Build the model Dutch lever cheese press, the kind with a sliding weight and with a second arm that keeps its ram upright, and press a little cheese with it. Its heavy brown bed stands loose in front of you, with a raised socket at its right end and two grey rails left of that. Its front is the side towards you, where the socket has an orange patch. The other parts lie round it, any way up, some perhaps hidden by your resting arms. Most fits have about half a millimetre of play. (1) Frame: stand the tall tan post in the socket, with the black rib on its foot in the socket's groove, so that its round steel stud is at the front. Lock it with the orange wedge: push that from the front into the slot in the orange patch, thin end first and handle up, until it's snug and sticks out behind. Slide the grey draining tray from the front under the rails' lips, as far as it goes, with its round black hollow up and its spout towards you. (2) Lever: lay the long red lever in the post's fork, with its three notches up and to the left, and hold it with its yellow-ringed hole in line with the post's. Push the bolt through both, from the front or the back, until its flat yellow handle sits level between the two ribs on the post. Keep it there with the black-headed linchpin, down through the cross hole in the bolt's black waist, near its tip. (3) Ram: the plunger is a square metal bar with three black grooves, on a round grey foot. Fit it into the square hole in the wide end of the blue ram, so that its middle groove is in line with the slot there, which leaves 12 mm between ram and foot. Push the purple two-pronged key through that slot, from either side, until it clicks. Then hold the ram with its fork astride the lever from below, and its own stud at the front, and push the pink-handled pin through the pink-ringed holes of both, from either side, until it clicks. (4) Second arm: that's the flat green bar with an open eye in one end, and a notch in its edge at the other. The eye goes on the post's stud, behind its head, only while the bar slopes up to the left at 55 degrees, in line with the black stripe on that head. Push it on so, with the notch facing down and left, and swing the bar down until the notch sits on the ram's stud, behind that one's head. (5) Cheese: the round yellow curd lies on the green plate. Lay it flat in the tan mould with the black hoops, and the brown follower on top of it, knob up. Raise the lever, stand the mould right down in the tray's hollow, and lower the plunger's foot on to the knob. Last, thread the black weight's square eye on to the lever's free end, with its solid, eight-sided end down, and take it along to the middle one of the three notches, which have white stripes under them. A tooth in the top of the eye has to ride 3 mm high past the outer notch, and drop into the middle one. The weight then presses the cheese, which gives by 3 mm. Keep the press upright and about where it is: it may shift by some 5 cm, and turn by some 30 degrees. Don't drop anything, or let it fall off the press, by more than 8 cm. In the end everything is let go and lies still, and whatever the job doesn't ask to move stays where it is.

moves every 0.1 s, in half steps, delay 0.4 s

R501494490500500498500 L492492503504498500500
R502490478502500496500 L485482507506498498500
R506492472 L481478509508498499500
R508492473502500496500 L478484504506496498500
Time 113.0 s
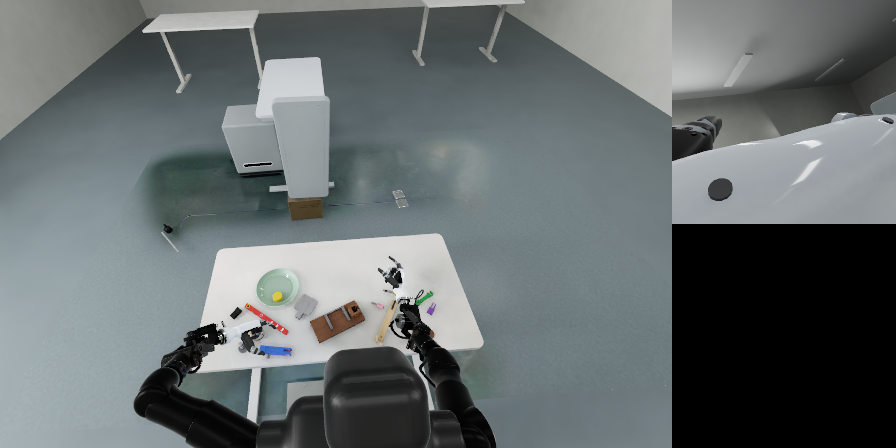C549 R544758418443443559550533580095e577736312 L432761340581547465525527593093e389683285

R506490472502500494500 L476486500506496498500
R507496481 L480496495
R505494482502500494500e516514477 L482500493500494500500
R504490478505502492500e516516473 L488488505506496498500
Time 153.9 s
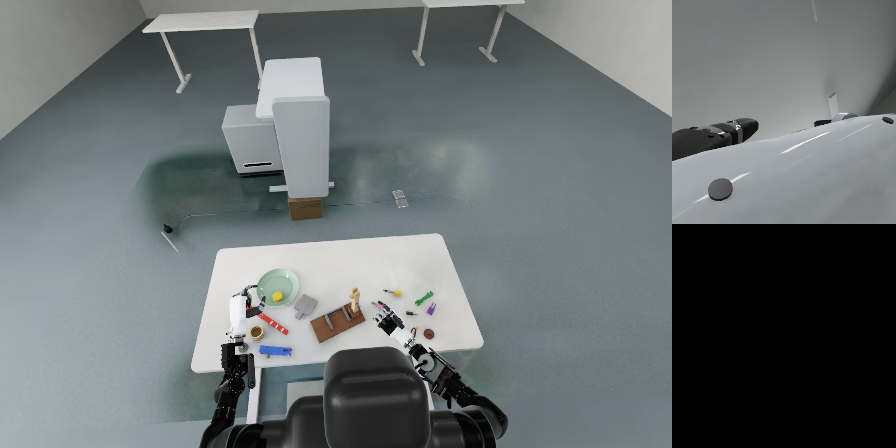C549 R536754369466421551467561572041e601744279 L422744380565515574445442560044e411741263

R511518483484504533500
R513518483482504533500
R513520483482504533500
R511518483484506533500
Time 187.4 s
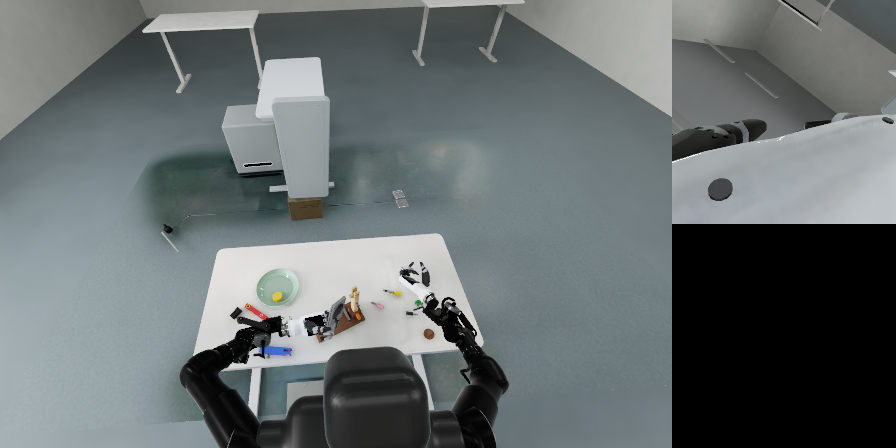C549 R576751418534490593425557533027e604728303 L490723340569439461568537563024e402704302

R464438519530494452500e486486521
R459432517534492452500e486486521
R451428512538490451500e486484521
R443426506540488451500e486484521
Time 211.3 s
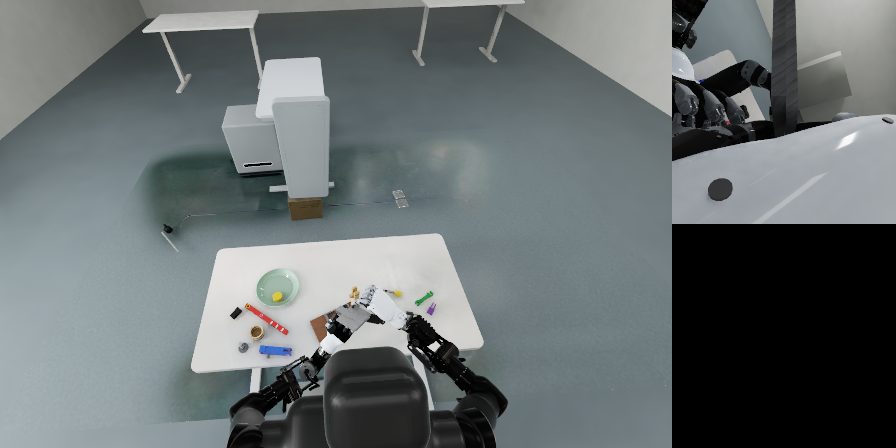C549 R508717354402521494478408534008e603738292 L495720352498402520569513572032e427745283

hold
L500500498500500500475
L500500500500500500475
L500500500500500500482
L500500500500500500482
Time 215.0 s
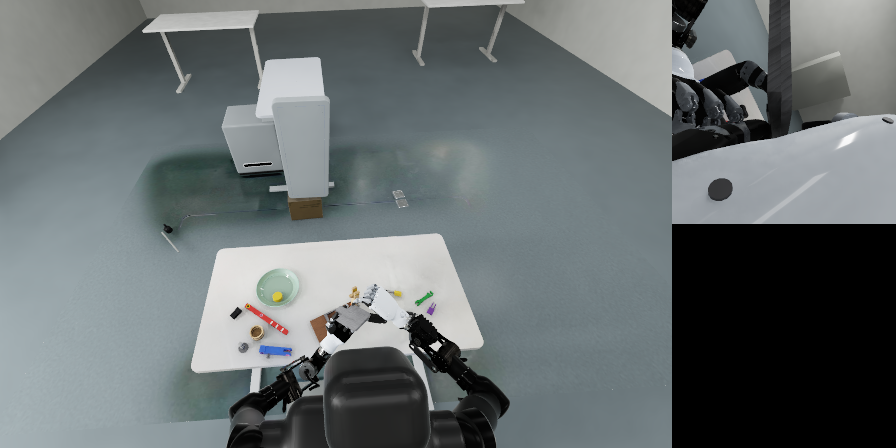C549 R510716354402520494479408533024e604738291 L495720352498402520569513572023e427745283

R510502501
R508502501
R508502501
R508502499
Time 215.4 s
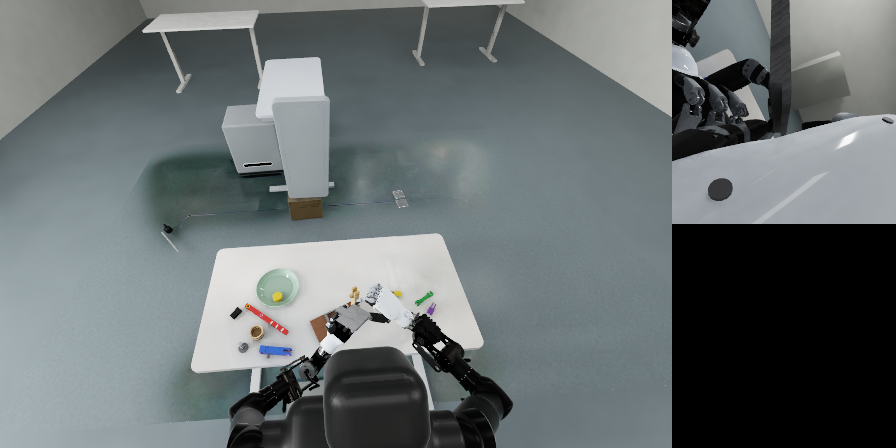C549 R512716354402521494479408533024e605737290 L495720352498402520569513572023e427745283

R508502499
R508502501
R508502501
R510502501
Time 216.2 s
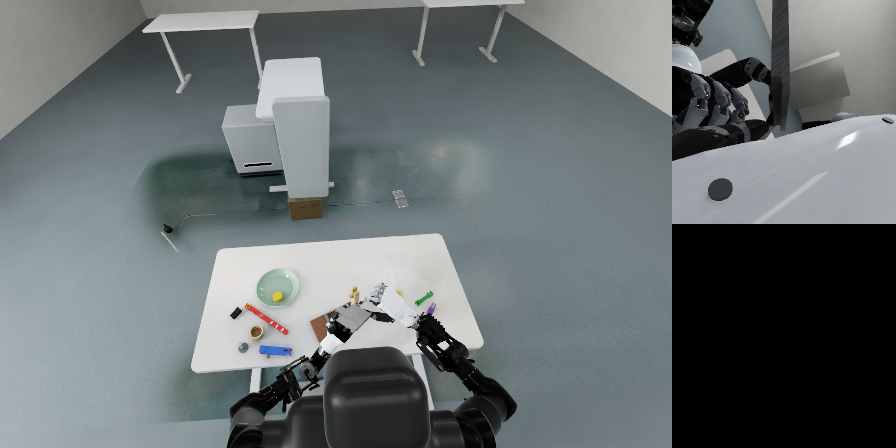C549 R516715354402521494479408533024e607736289 L495720352498402520569513572023e427745283

R504502500
hold
hold
hold
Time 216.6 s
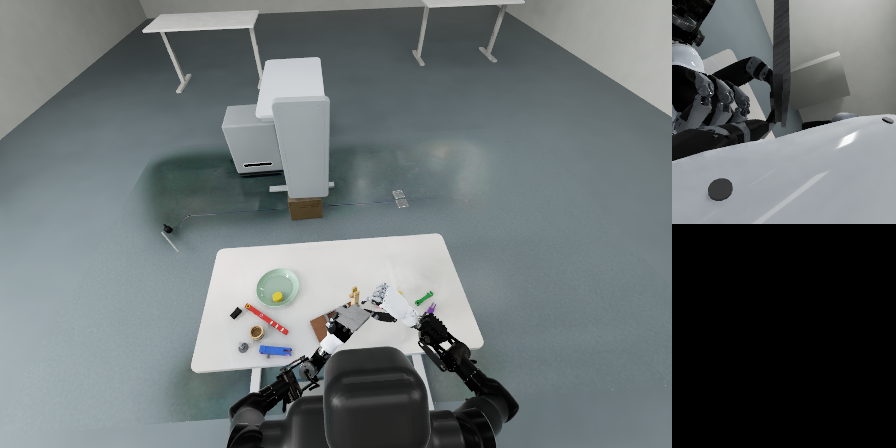C549 R517715354402521494479408533024e608735289 L495720352498402520569513572023e427745283

hold
R528514530498510496500e506496494
R603540598495538484500e525482482
R701560657494570471500e545464467
R771556661495582466500e553452460
R776532621494576467500e547452463
R696512567498552478500e530464474
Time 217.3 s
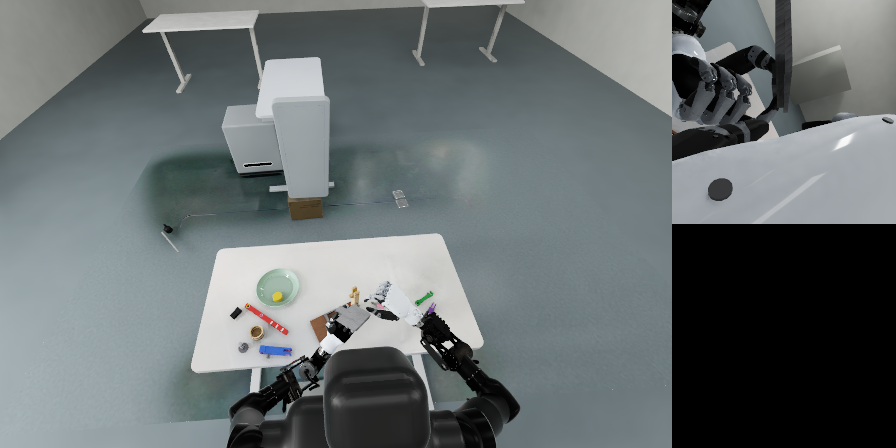C549 R523717360403523501479409536024e610734288 L495720352498402520569513572023e427745283

R581508522499520490500e513484489
R516504503
hold
hold
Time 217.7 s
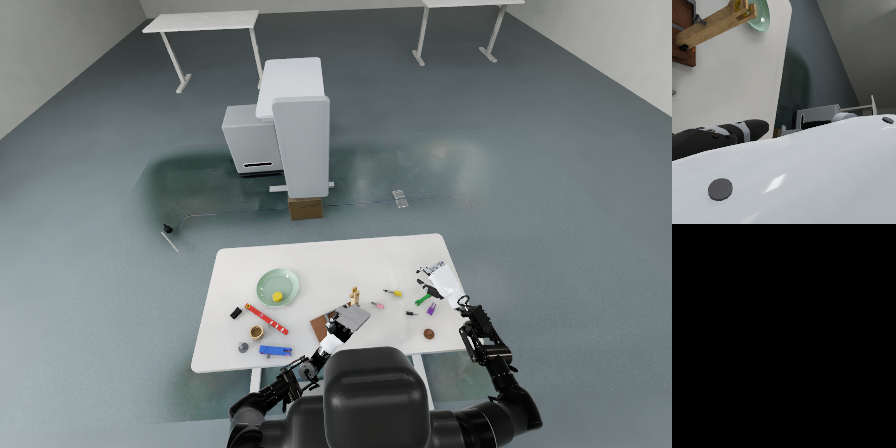C549 R573724387422542547483414548024e618726282 L495720352498402520569513572023e427745283

hold
L506498496502502502490e500500502
L523492488507506509490e500498504
L546486477515510519490e499496508
L563482467522514530490e499494512
L575484457529518538490e499492516
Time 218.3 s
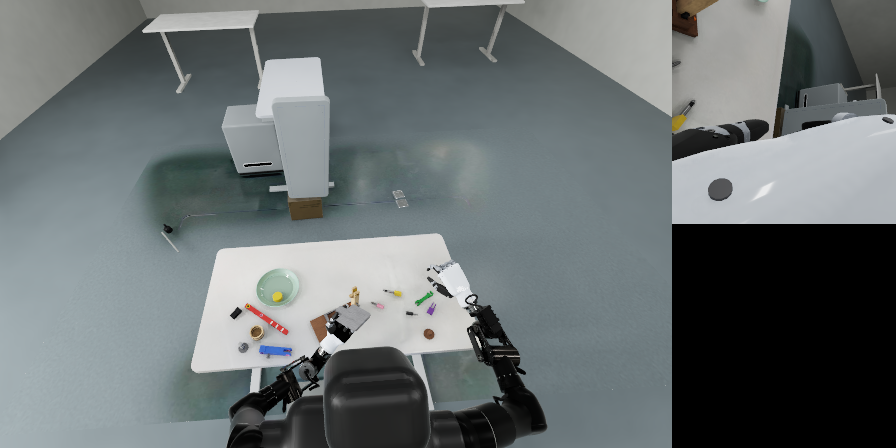C549 R579725388426544550483415550024e619724281 L495720352499402519569513571023e427745283

L584492452535518545490e499490520
L588506450538516551490e500488524
L585520456540512555490e500486526
L575534467544506559490e500486526
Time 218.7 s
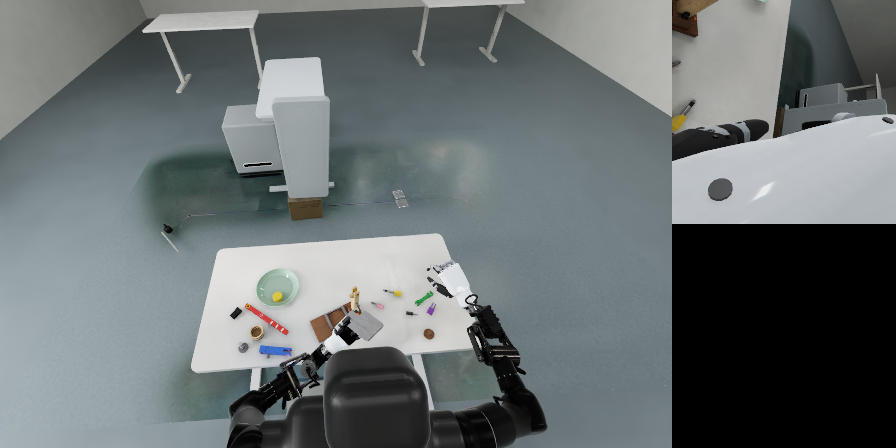C549 R579725388426544550483415550024e619724281 L506717346517402506572517567023e427744285

L561542485546500562490e498484526
L546548507546494562490e498482528
L530546530548486560490e500482528
L512538551548478556490e500482526
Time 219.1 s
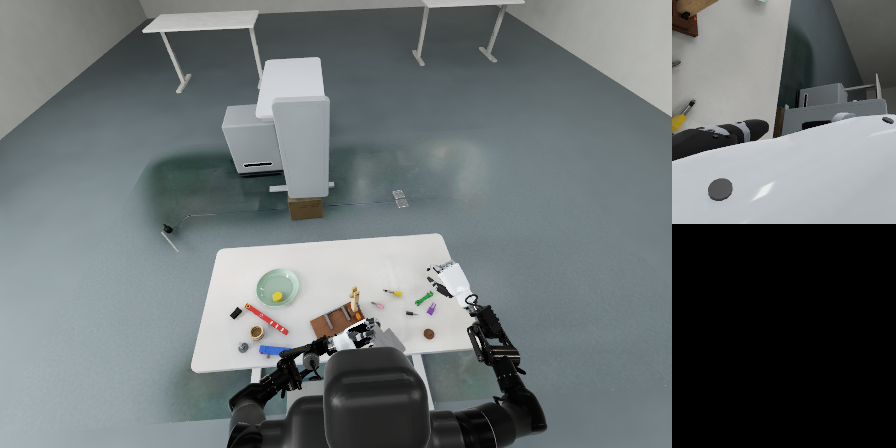C549 R579725388426544550483415550024e619724281 L525721335554419476570527566023e426742289

L497522570544474551490e498482524
L484504583543468543490e500482524
L474486586542466535490e498482522
L466470584536466529490e499482520
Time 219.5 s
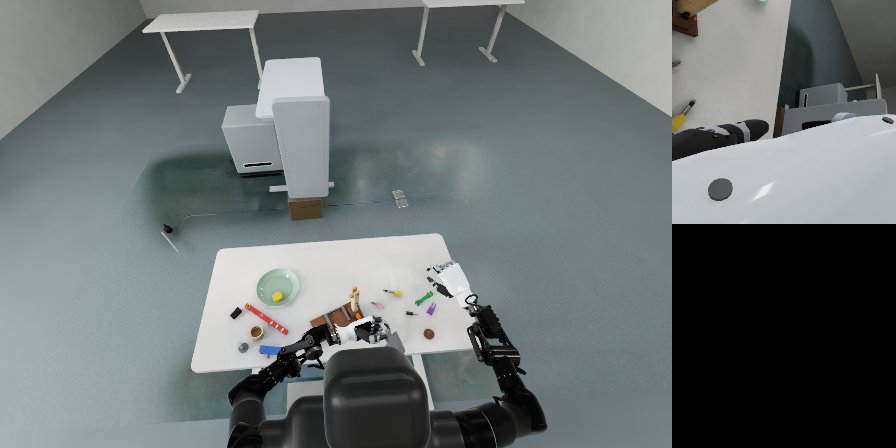C549 R579725388426544550483415550024e619724281 L535732338585464461550531581023e426739294

L464458578533468520490e501484518
L467452564529472514490e501486516
L470456550523476510490e499488512
L477462536518482505490e499492510
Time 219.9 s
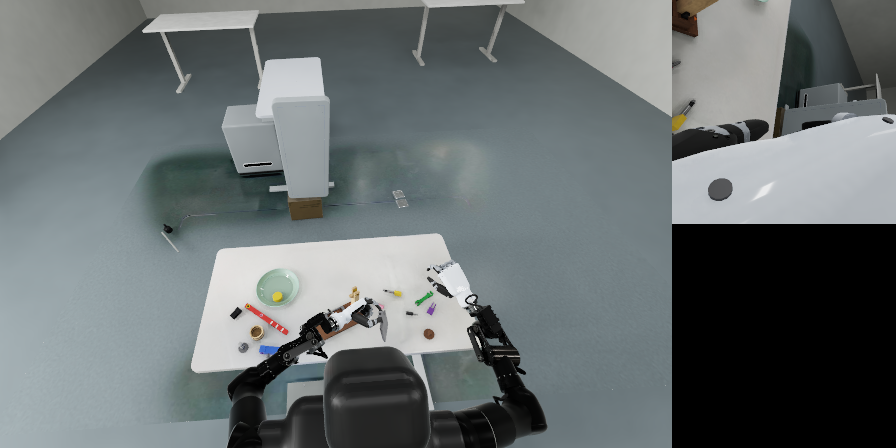C549 R579725388426544550483415550024e619724281 L531734355598503479520516597023e426735299

L486476521510490503490e500494506
L496488506e500498502
L498494502
hold
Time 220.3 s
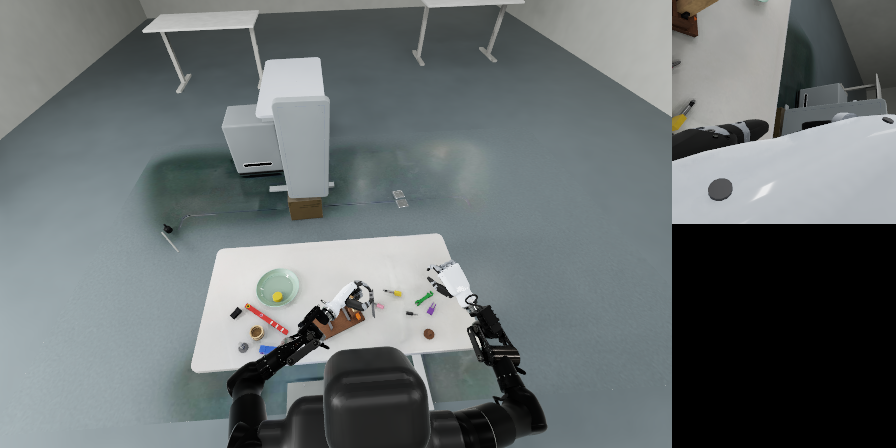C549 R579725388426544550483415550024e619724281 L525727367599515499501499600023e426733301

hold
hold
L504504496502502502490e502500500
L517522483507508513490e502498504
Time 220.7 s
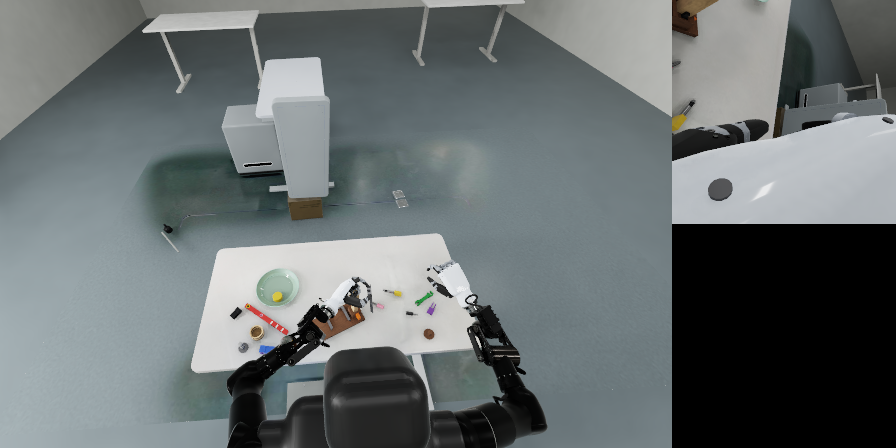C549 R579725388426544550483415550024e619724281 L523725370599516504497495600023e426732302

L533548466516516529490e503492508
L539568455523524542490e505488514
L540586445528530552490e507486517
L533606438532534561490e509482519
L521618435535538565490e508480521
L501626438539542569490e508478521
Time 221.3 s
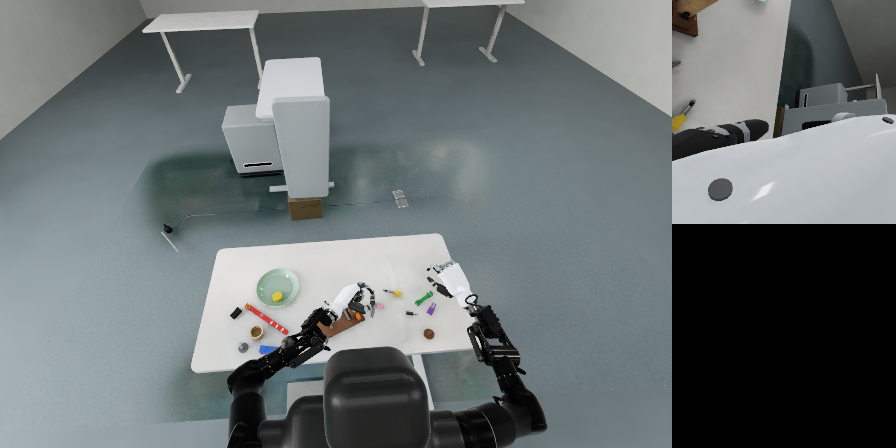C549 R579725388426544550483415550024e619724281 L528732364595531498507487599023e426731303

L480628446541544571490e508478521
L459622461541542571490e508476521
L444608474541540567490e508476521
L437590487540538561490e509478519
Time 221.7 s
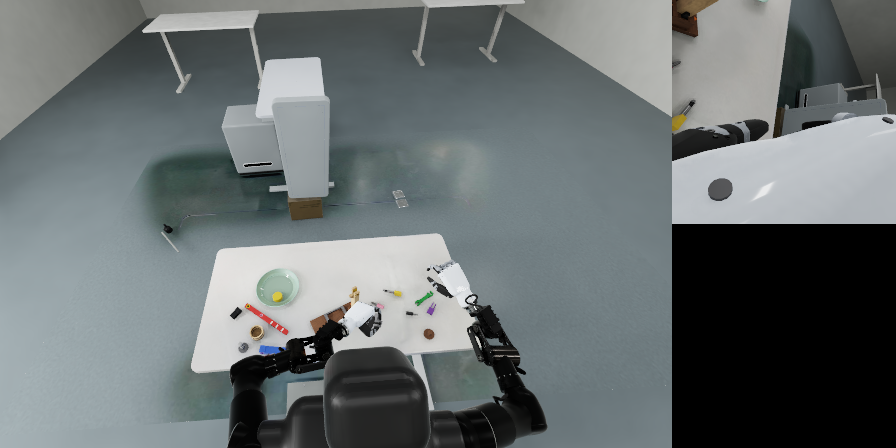C549 R579725388426544550483415550024e619724281 L532754352573568489536476590023e427728306

L436572499534532555490e507482515
L443554508529526546490e507484513
L457536507522520534490e507488511
L477518506513512517490e504492506
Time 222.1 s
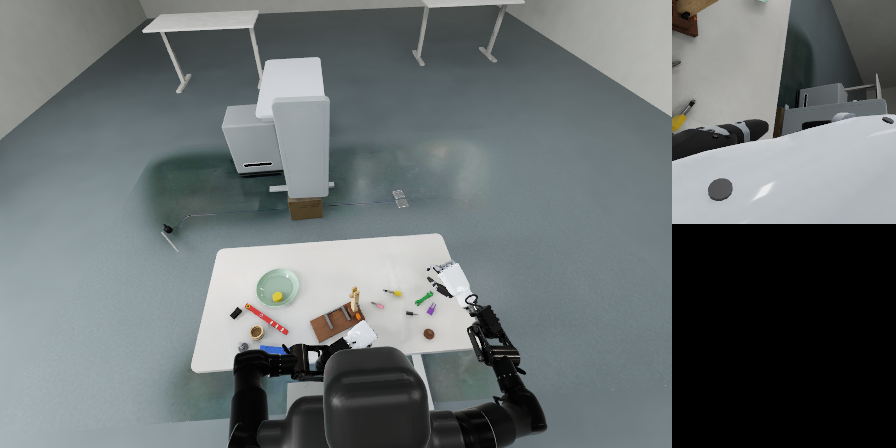C549 R579725388426544550483415550024e619724281 L521785342519598501577484561023e429723311

L492506503506506506490e502496502
L500500500
hold
hold
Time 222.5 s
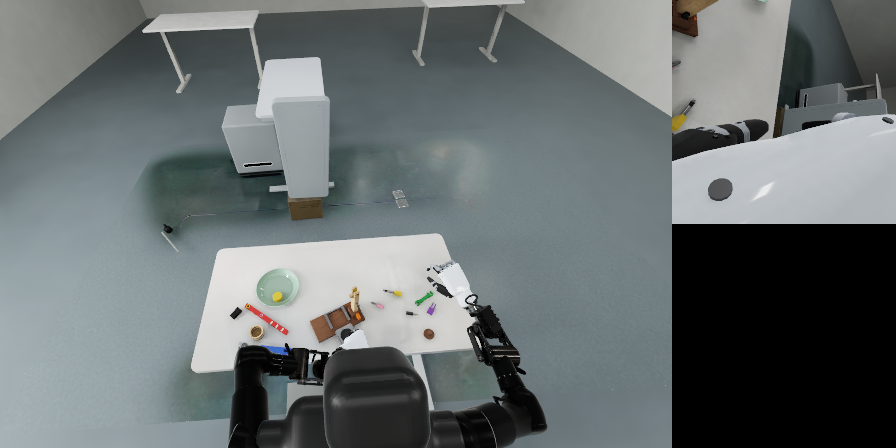C549 R579725388426544550483415550024e619724281 L510796343491598519589499545023e430721313

hold
L500504502500500498490
L498508504
L496512506498498498490
L496510504
L496506506e503488508
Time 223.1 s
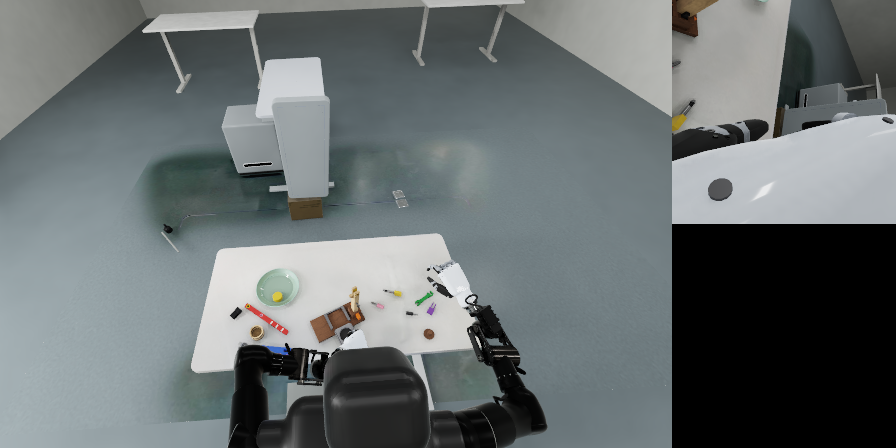C549 R579725388426544550483415550024e619724281 L509796343490597521590500544023e430720313

L496502506e505484510
L495498510
L497498510
L495500510
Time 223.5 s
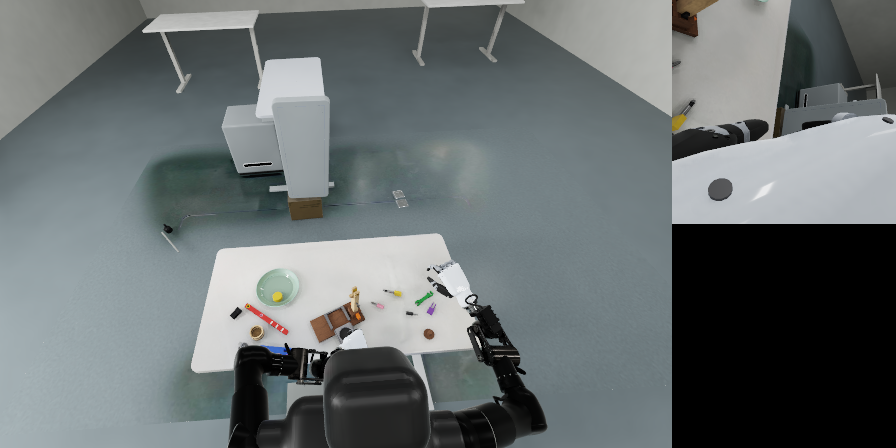C549 R579725388426544550483415550024e619724281 L508798344491598520590499544023e430720313

L495500510
L495500510502500500490
L495502510
L493502508
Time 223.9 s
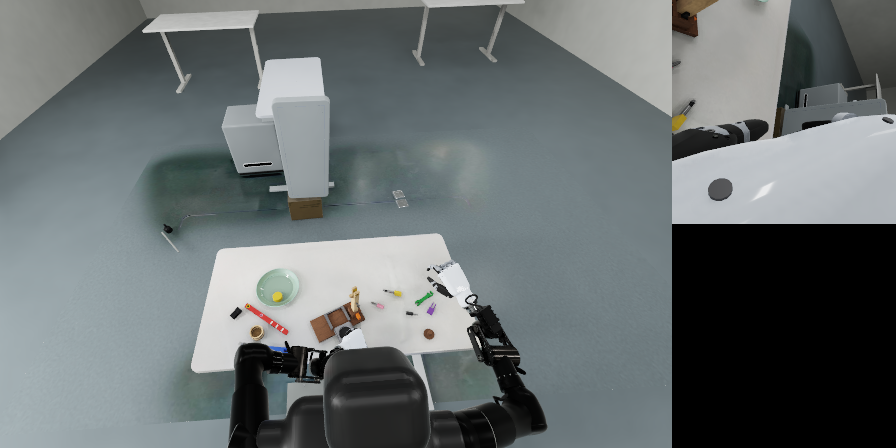C549 R579725388426544550483415550024e619724281 L508798345491598520590499544023e430719314

L493500508
L495500510e506488506
L495500512e505488508
L499496510
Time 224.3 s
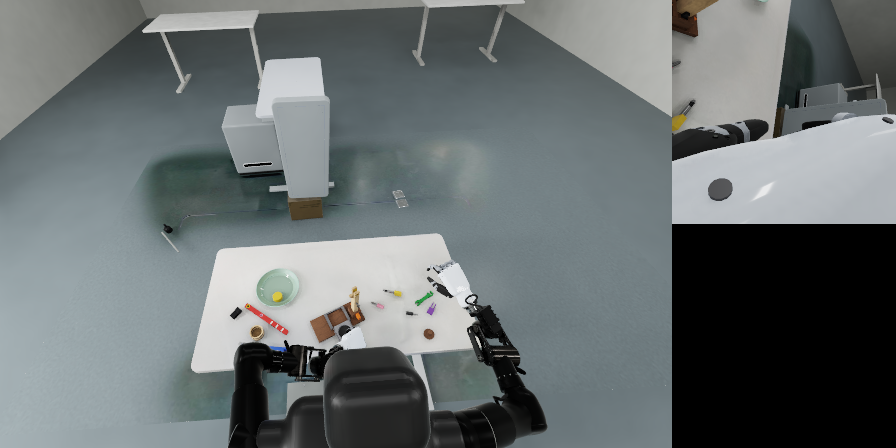C549 R579725388426544550483415550024e619724281 L507798347491598521590499544023e430718314

L500498504
hold
hold
hold
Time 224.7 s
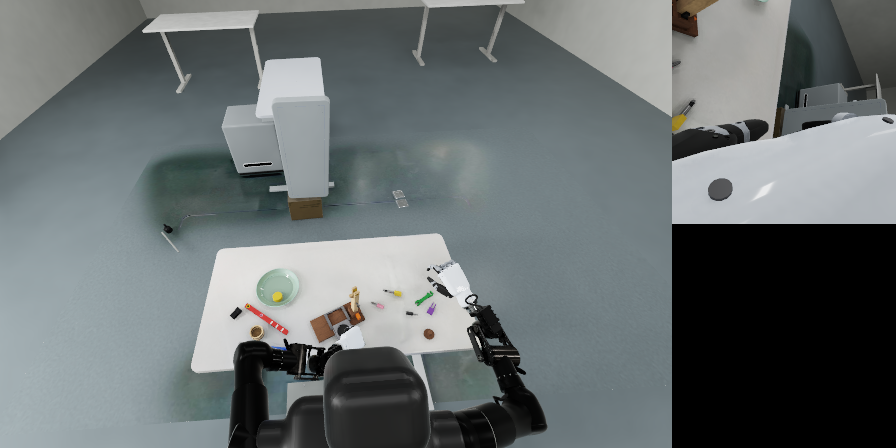C549 R579725388426544550483415550024e619724281 L506798348491598520590499544023e430717315

hold
L500498506
L497500508502498500490
L497500510
L495500508
L498500504
L498500504
L495502508
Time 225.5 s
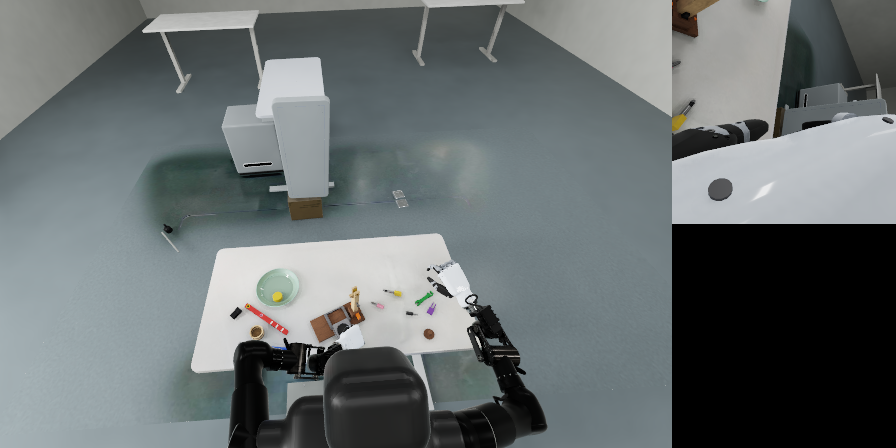C549 R579725388426544550483415550024e619724281 L506798349491597521590499544023e431716315

L495502510
L495500510
L496500504
L496500504
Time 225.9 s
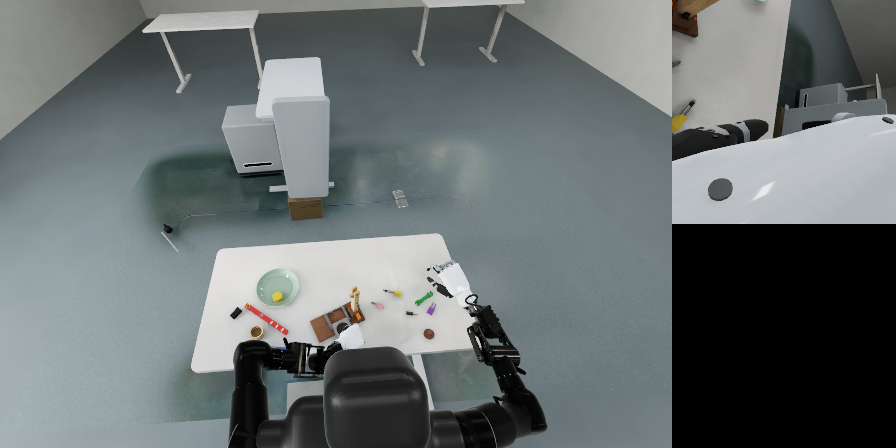C549 R579725388426544550483415550025e619724281 L505798350491597521590498544023e431716315

Le504494504
hold
hold
hold
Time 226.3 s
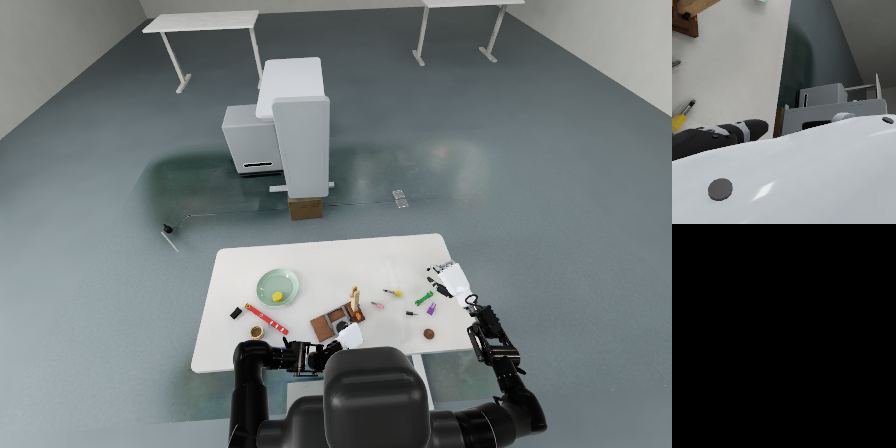C549 R579725388426544550483415550025e619724281 L505798351491597521590498544023e430716316

hold
L500500500500500502514
hold
hold
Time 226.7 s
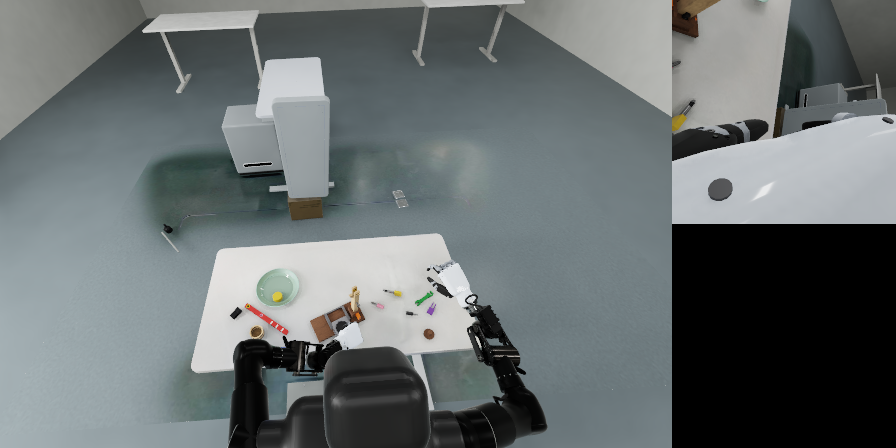C549 R579725388426544550483415550025e619724281 L505798351491597521590498544023e431715316

L500502498500500500493
L500502498500500500493
hold
hold
hold
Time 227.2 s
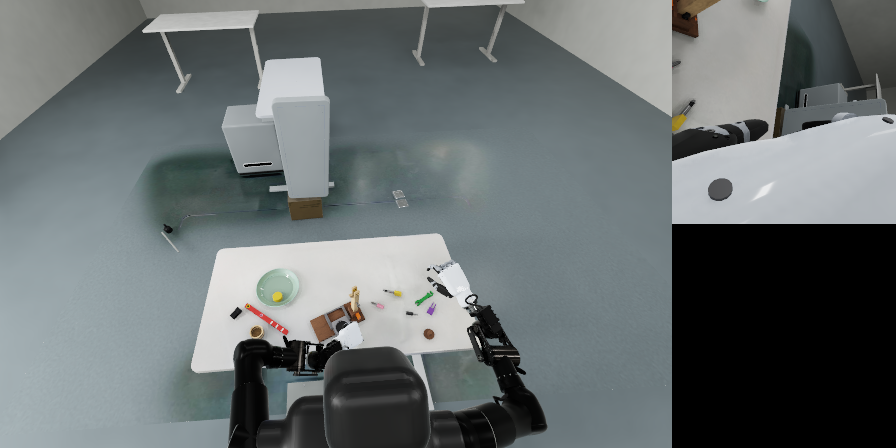C549 R579725388426544550483415550025e619724281 L504798352490597522589499545026e431715316

hold
L500500498500500500509
L500500498500500500509
hold
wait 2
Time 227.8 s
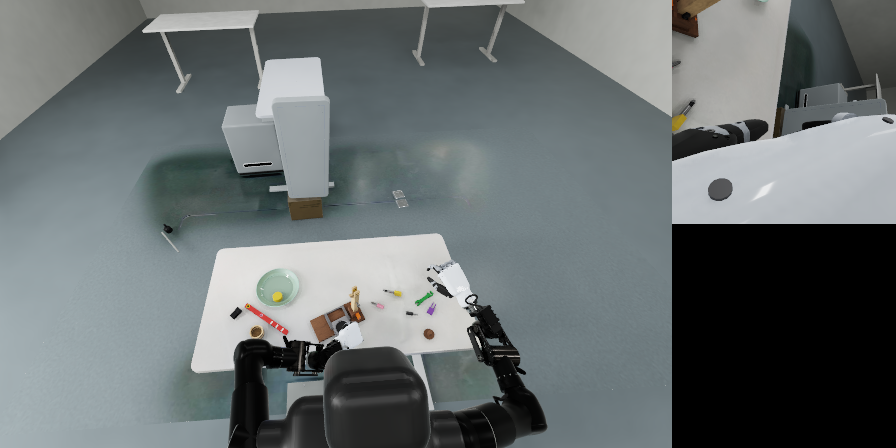C549 R579725388426544550483415550025e619724281 L504798352490597522589499545025e431715316

L500500500500500500506
L500500500500500500506
hold
hold
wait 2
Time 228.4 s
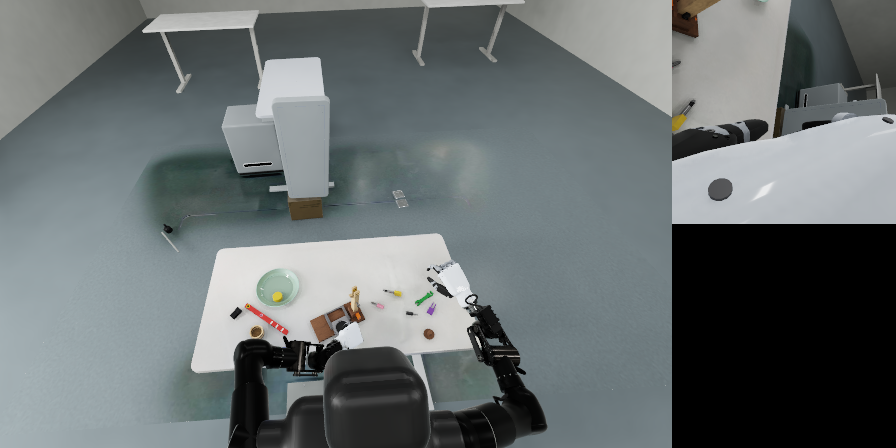C549 R579725388426544550483415550025e619724281 L505798352490597522589499545028e431715316

L500498500
hold
L497498508
L495500514
L495500520500502502500
L494500522
L492498523
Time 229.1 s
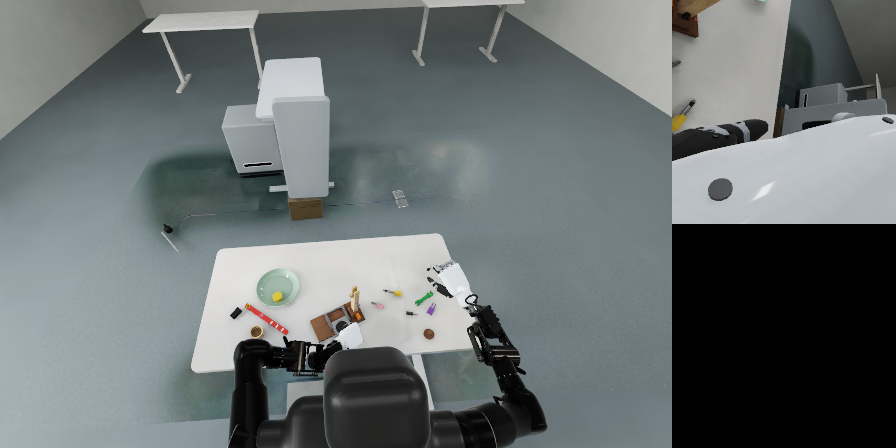C549 R579725388426544550483415550025e619724281 L505798351490597522590499544029e431715316

L493498519
L491498519
L491498519
L491498519e504486506
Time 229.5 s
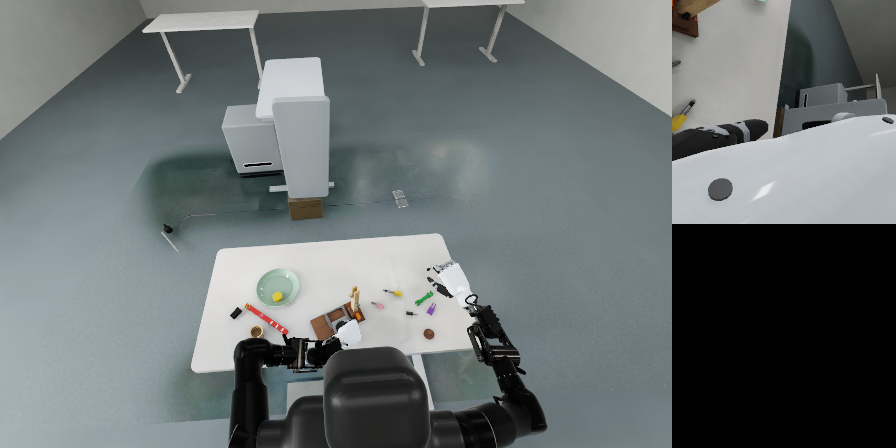C549 R579725388426544550483415550025e619724281 L503798355490597521590500544029e431714317

L491498517e506486506
L495494520
L499496510
L502496504
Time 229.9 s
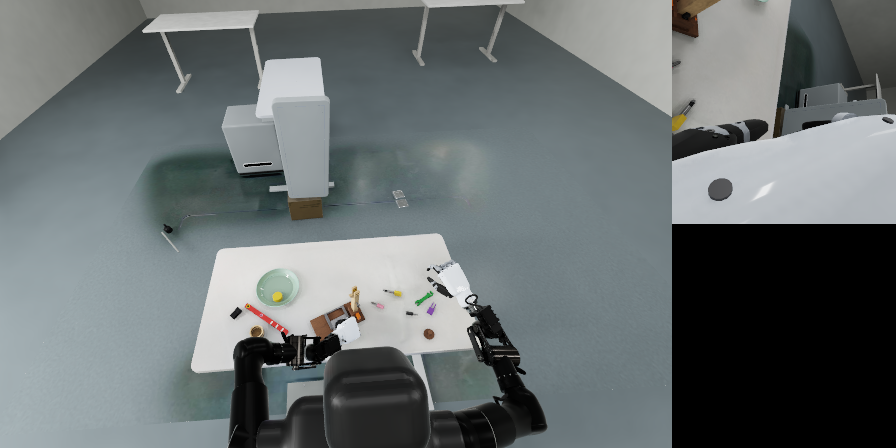C549 R579725388426544550483415550025e619724281 L502799357490597521590500543029e431713317

L504498498
hold
L502498500
L500498504
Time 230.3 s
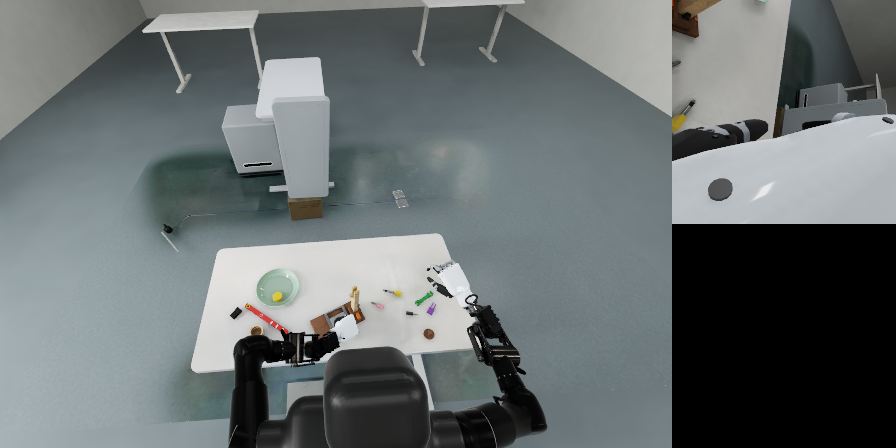C549 R579725388426544550483415550025e619724281 L501798360490597521590500544029e431712318

L497498508
L495498510
L495498510
L495498512
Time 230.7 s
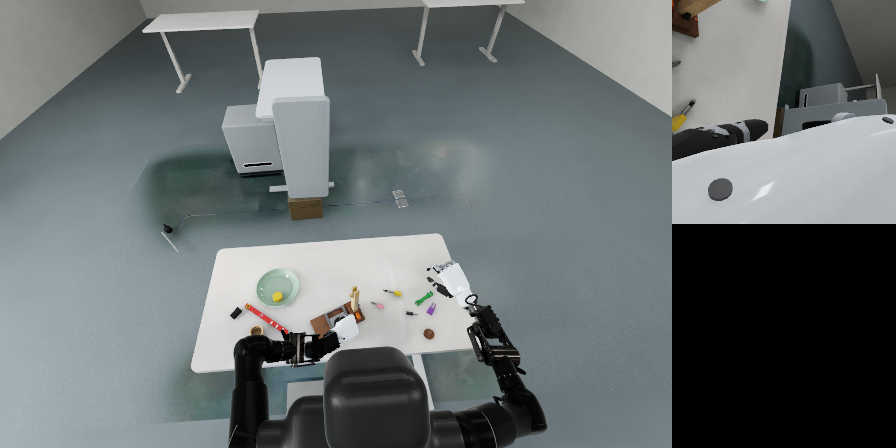C549 R579725388426544550483415550025e619724281 L501798360490597521590500544029e432712318

L495498512
L495498510
L495498510
L495498512
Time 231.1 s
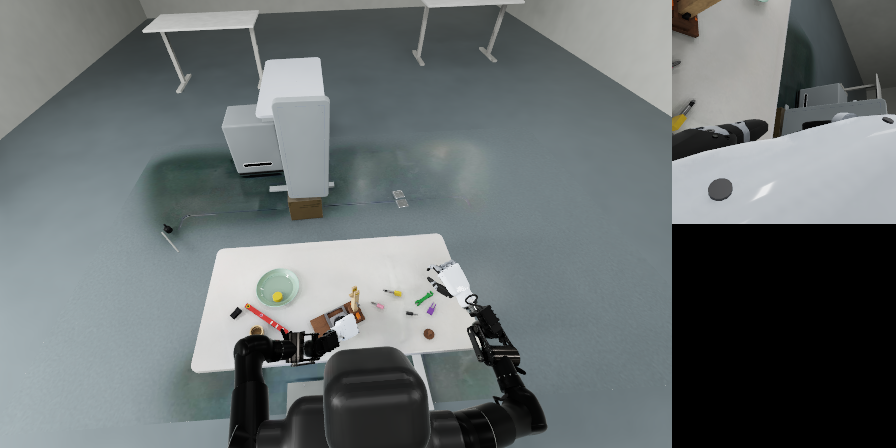C549 R579725388426544550483415550025e619724281 L501798360490597521590500543029e432712318

L493498514
L493498512
L495498512
L497498508
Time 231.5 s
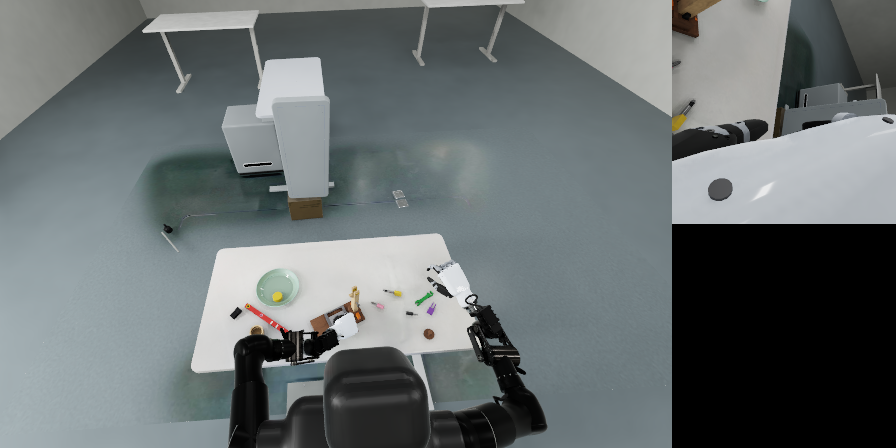C549 R579725388426544550483415550025e619724281 L500799362490597521590500543029e432711318

L500496504
L500496502
hold
L498498504
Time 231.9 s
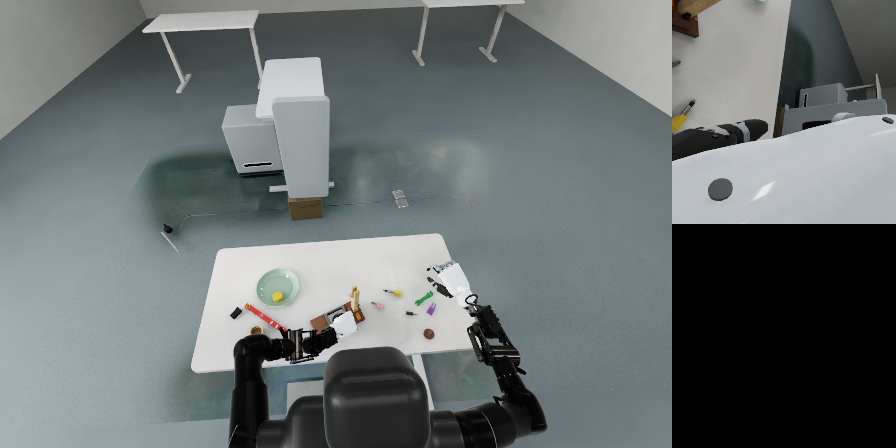C549 R579725388426544550483415550025e619724281 L499799363489597521590500543029e432711318

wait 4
L500500504
L498500506
L498500506
L498500506
L497500508
L498500506
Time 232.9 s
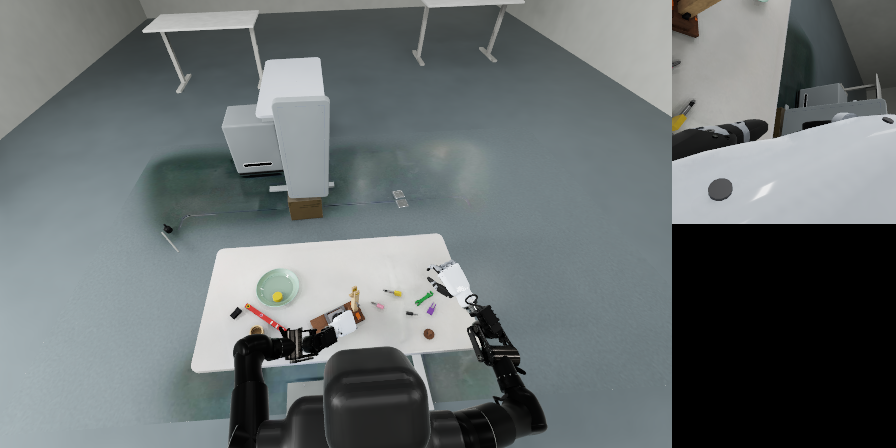C549 R579725388426544550483415550025e619724281 L499798364490597521590500544029e431711318

L498500506
hold
hold
hold
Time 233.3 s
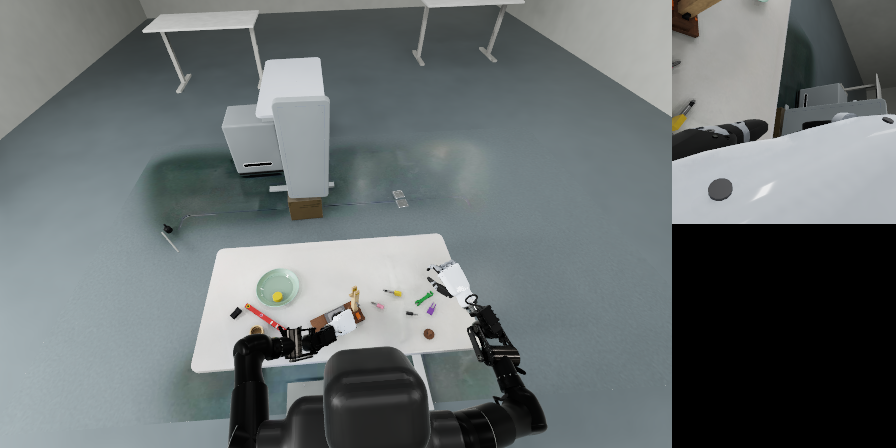C549 R579725388426544550483415550025e619724281 L498798365490597521590500543029e432711318

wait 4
L505494492500498500500
L509490485
L511482483
L507476484
L503482492
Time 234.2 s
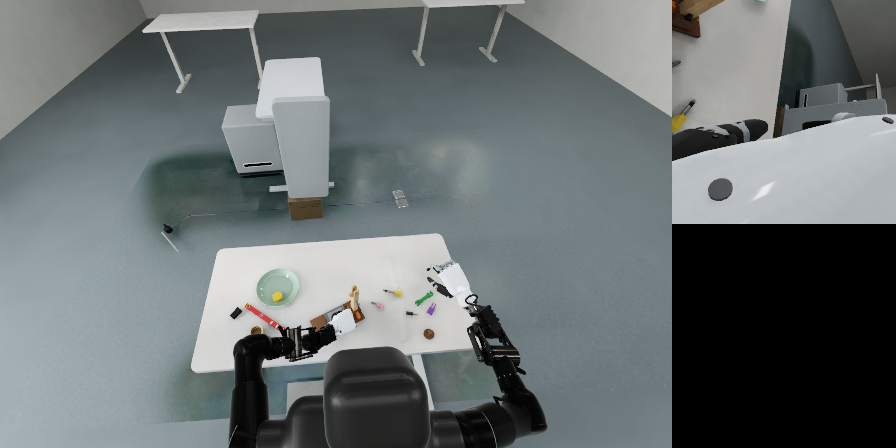C549 R579725388426544550483415550025e619724281 L498798366490597521590500544029e431711318

L503482492
L505478488
L505482490
L503482492
